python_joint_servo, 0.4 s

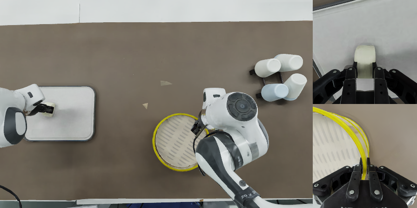R joints 13 3 13 -125 7 127 -22, 462 -144 99, -10 10 -99, 70 -70 -14, 12. L joints -3 9 8 -129 -2 139 22, 532 496 33, 0 1 -100, -22 -98 -1, 26. Camera 457 11 896, 10 1 -99, -2 -100 -2
right.servo_j([0.228, 0.050, 0.228, -2.182, 0.123, 2.211, -0.384])
right.gripper.move(0.012)
left.servo_j([-0.053, 0.149, 0.135, -2.246, -0.036, 2.427, 0.390])
left.gripper.move(0.026)

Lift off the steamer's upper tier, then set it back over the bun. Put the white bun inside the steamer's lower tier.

right.gripper.move(0.000)
left.servo_j([-0.054, 0.138, 0.134, -2.252, -0.041, 2.421, 0.396])
left.gripper.move(0.001)
